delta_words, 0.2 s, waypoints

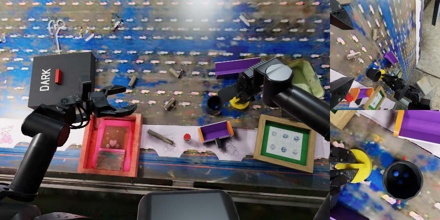R 243 984 339, 2 100 1, -45 0 89, 10. L -191 856 314, 82 46 35, 51 -29 -81, 98. Camera 1015, -8 95 29, 100 8 0

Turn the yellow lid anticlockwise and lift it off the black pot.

R right 0 tipaway 0 open 25 L right 0 tipaway 0 close 40
